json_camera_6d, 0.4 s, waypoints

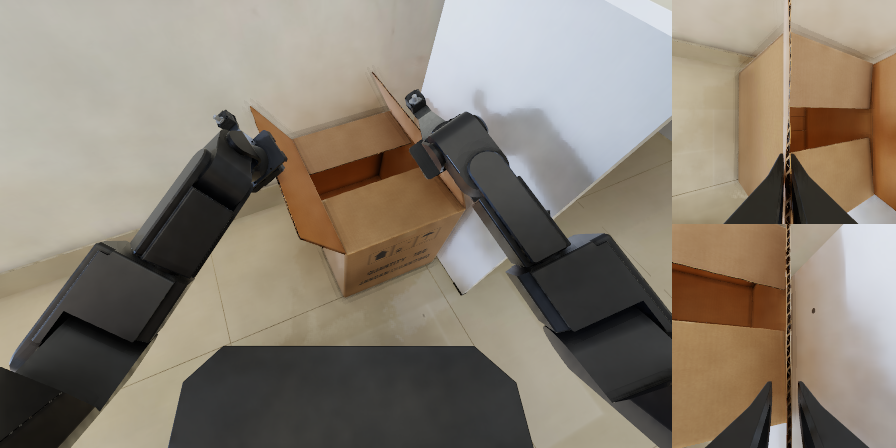R 196 -143 589, 15 -15 98, 82 -54 -21, 19. L -116 -116 603, 30 -11 95, 77 -56 -31, 5. Base. Camera 863, 0 -50 -87
{"right": {"position": [0.196, -0.143, 0.589], "rotation": [-0.557, -0.830, -0.047, 0.818, -0.537, -0.206], "gripper": 0.019}, "left": {"position": [-0.116, -0.116, 0.603], "rotation": [-0.560, -0.825, 0.083, 0.773, -0.556, -0.306], "gripper": 0.005}, "base": [0.000, 0.000, 0.000]}

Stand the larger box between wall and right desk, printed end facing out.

{"right": {"position": [0.202, -0.159, 0.566], "rotation": [-0.454, -0.886, -0.092, 0.887, -0.440, -0.143], "gripper": 0.000}, "left": {"position": [-0.116, -0.114, 0.604], "rotation": [-0.560, -0.823, 0.092, 0.773, -0.559, -0.301], "gripper": 0.000}, "base": [0.000, 0.000, 0.000]}
